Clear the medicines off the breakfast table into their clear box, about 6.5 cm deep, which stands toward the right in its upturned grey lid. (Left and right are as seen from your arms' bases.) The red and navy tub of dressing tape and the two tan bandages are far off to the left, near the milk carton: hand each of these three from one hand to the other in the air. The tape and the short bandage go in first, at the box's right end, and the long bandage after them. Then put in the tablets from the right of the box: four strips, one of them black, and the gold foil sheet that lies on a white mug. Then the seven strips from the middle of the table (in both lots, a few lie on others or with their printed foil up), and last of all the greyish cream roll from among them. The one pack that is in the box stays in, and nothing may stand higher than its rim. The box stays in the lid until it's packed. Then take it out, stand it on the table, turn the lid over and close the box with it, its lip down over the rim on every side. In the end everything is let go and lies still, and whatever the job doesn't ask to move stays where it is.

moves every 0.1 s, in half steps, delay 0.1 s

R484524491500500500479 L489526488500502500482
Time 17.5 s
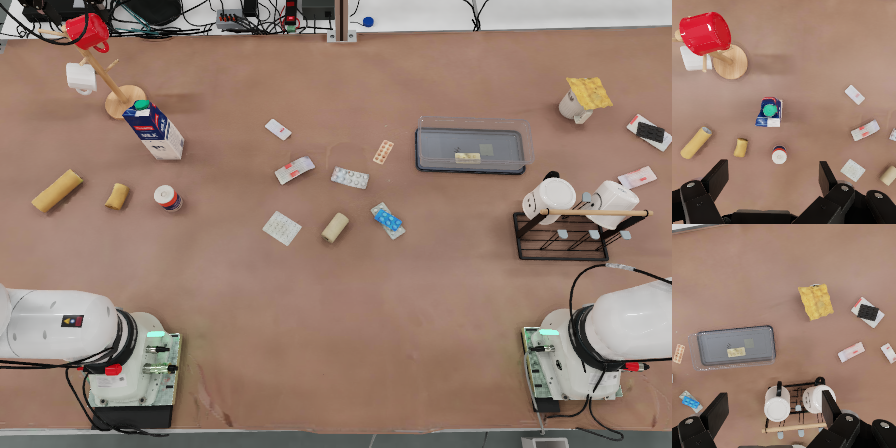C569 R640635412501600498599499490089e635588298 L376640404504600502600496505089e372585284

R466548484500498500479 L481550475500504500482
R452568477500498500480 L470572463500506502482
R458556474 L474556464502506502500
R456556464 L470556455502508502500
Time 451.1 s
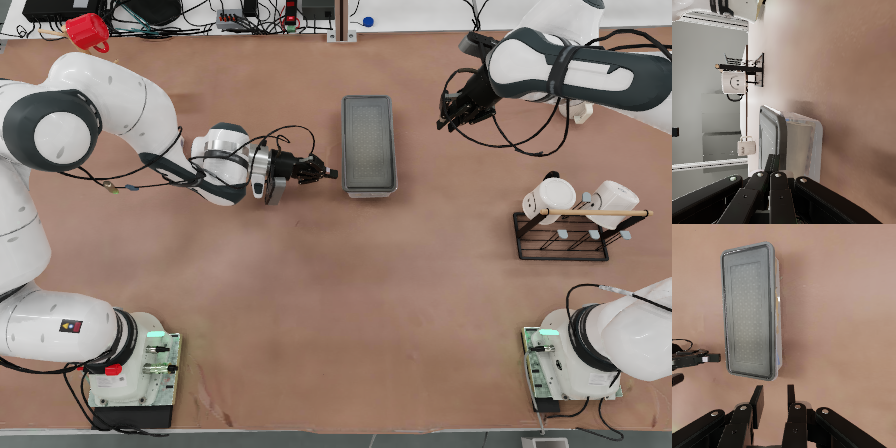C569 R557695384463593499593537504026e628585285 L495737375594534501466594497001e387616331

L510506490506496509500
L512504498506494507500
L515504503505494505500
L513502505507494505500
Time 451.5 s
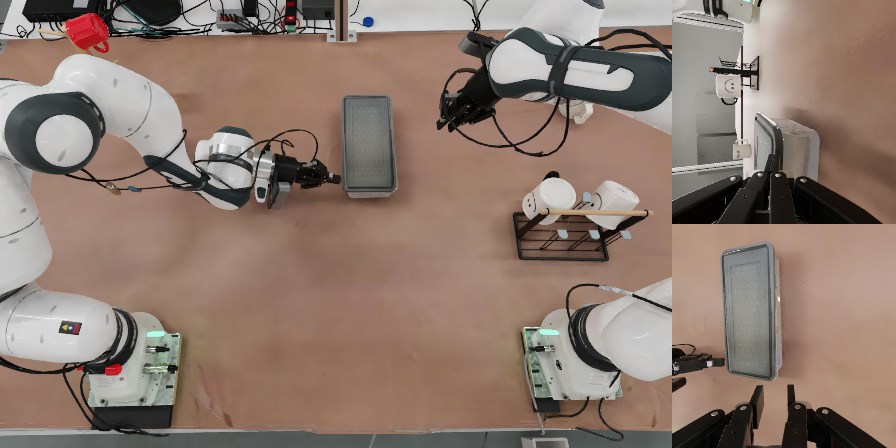C569 R557695384463593499593537504026e628585285 L496738372593536500464593496001e388615330

L516502507507496505500
L520502510507496505500
L518502510507496503500
L515502513505494503500
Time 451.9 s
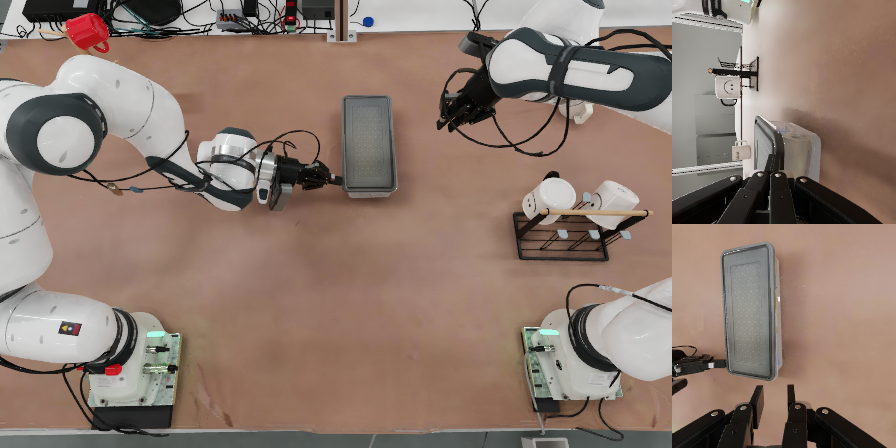C569 R557695384463593499593537504026e628585285 L498738372593536500464593497001e389615330

L511504514505494503500
L509504514505494503500
L509504513505494503500
L509504513505494503500
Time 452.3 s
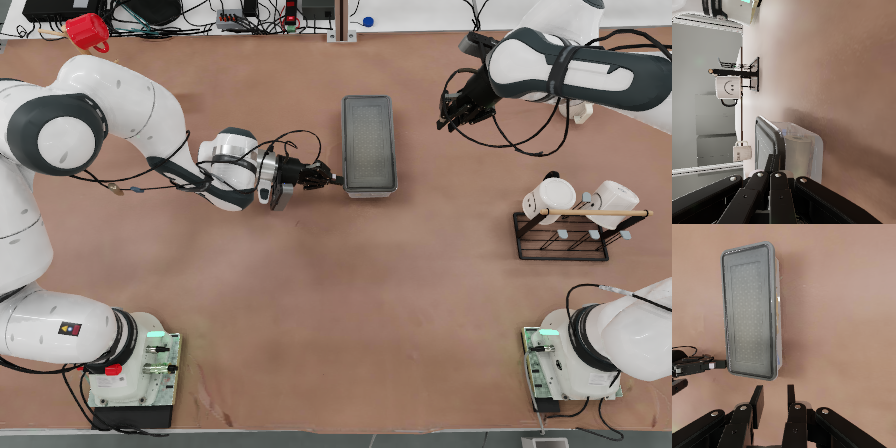C569 R557695384463593499593537504026e628585285 L498738372593536501464593497001e389615330

L508504511505496503500
L507504507
L505502503
L500502502
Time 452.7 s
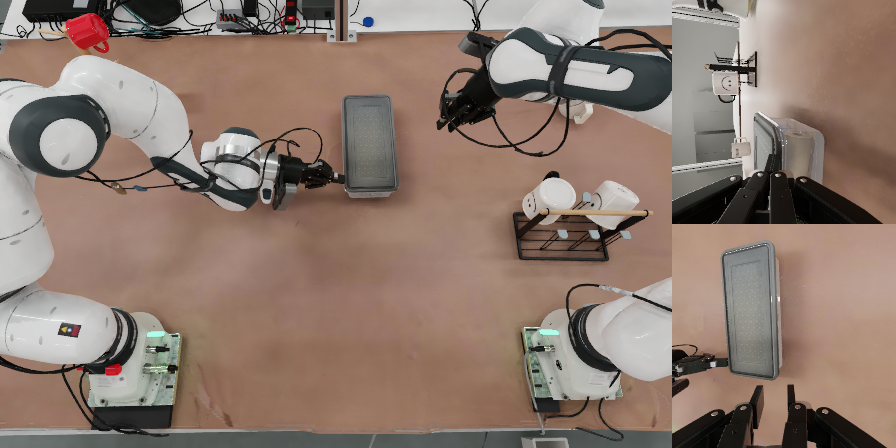C569 R557695384463593499593537504026e628585285 L499738373593537503463593498001e390615329

L498502502
L496502503
L496502503
L484496501500500500540
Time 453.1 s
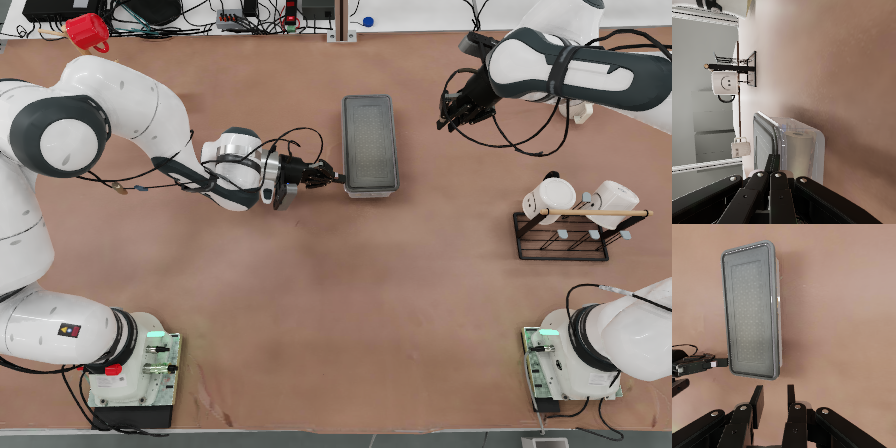C569 R557695384463593499593537504026e628585285 L500738373593538503462593498001e391615329

L469490500500500500540
L449478498500500500540
L434466495500500500527
L428458486500502500514
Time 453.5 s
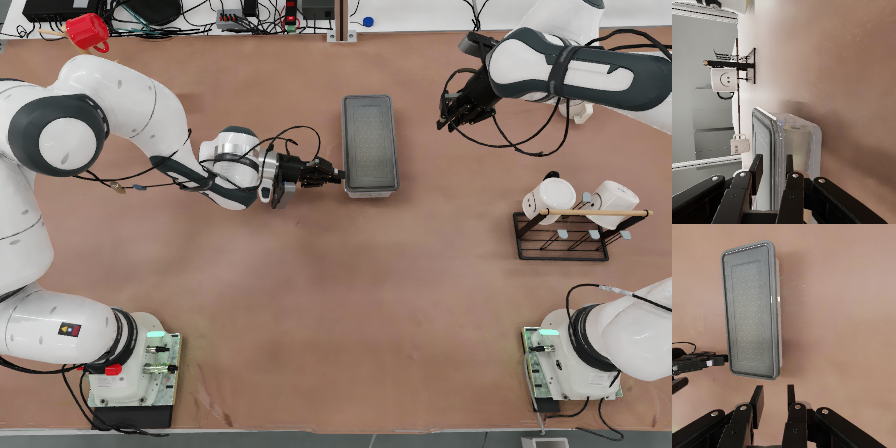C569 R557695384463593499593537504026e628585285 L497739375592538505462593497032e389615329

L443458479
L447458472500508498500
L455462470498508498500
L459466470498508498500
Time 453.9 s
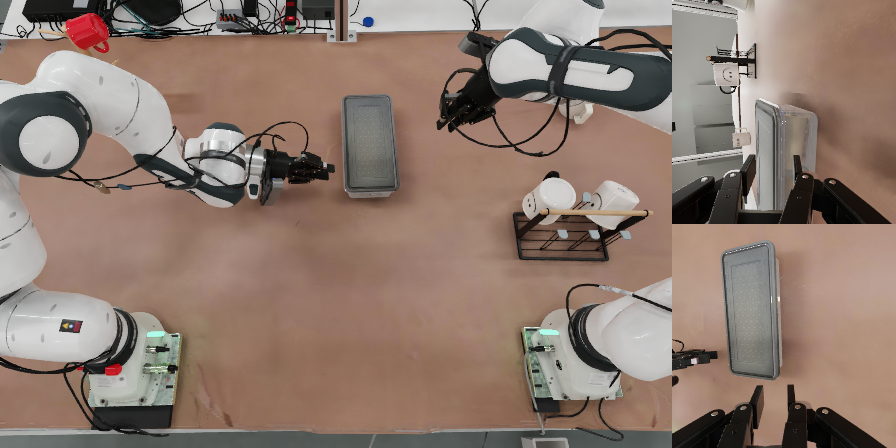C569 R557695384463593499593537504026e628585285 L490735376592538507462592498041e386611327

L461470471496508499500
L464470473496506499500
L466472472494506499500
L466472474493506497500
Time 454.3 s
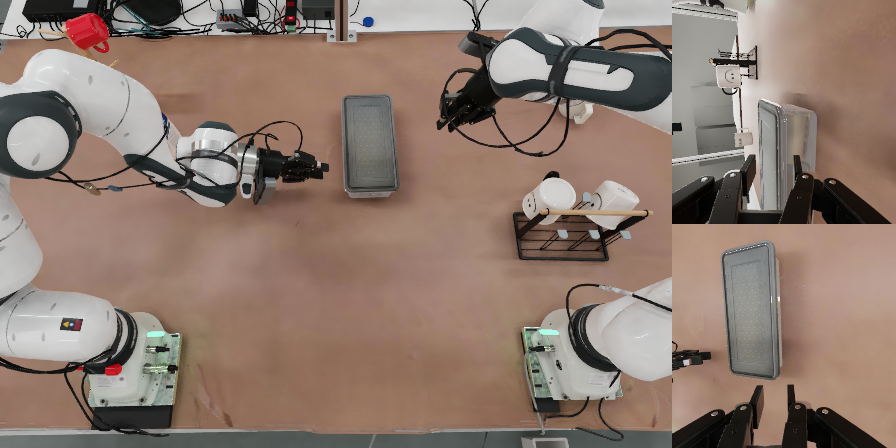C569 R557695384463593499593537504026e628585285 L487733376592538507462592499041e384608325

L468472474493506497500
L470474473493506497500
L474478475494506499500
L480480473494508499500
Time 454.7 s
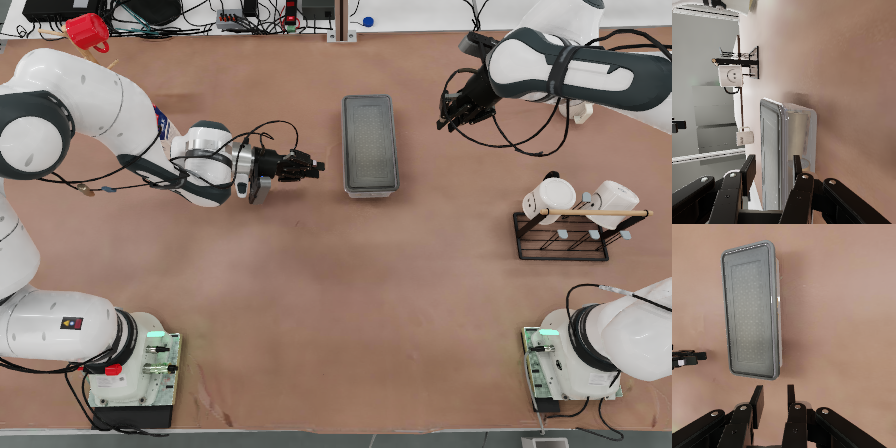C569 R557695384463593499593537504026e628585285 L484732376592538507462593499041e383607324

L485480475494508499500
L487482474494506499500
L487482476494506499500
L487482476494506499500
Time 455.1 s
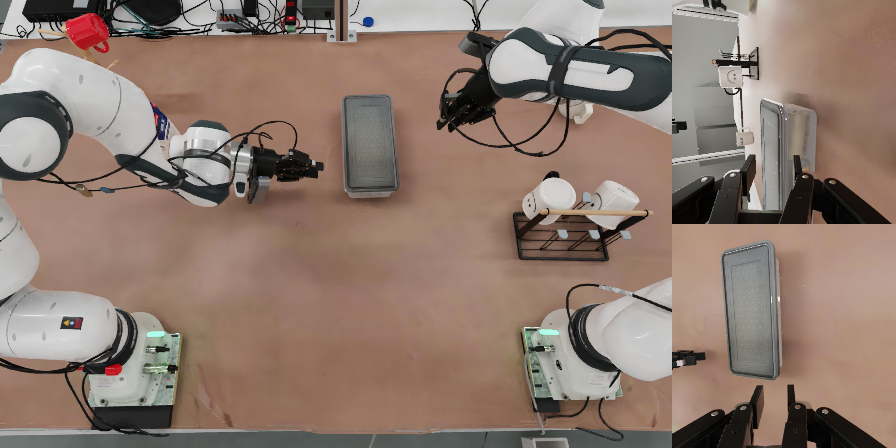C569 R557695384463593499593537504026e628585285 L484731375592538506462593499041e383606323

L486484480496504499500
L489488486
L492494491
L497498496
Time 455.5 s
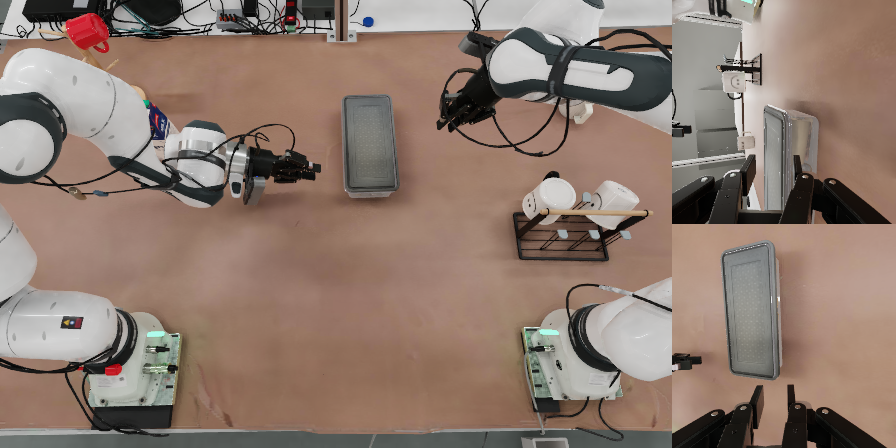C569 R557695384463593499593537504026e628585285 L482729373593538504462593498041e382604321

hold
L503502504
L503504504
L503504504
L503504504
L503504504
L503504504
L503504504
L503504504
L503504504
L503504504
L505504503
L505504503
L505504503
L505504503
L503504504
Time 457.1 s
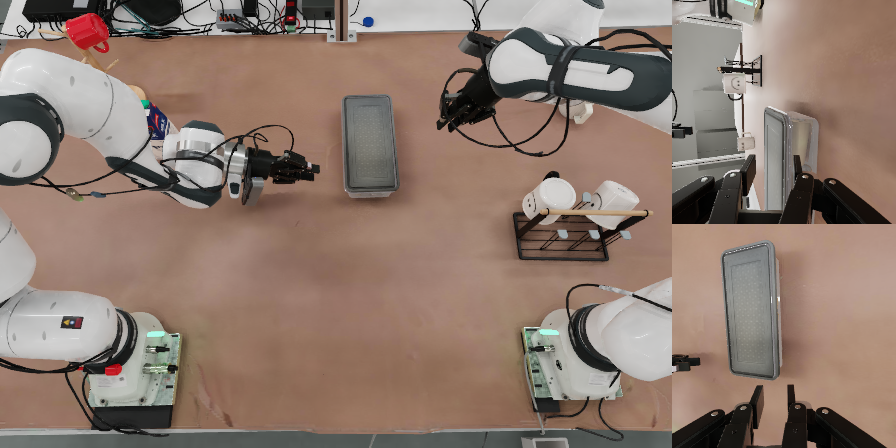C569 R557695384463593499593537504026e628585285 L481729372593538504462593498041e382604320

L502502502
hold
hold
hold
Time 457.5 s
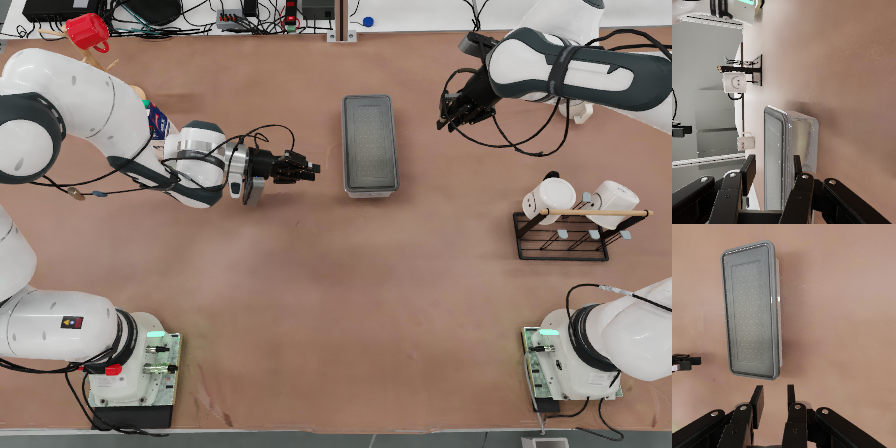C569 R557695384463593499593537504026e628585285 L482729373593537504463593498041e382604321

hold
hold
hold
hold
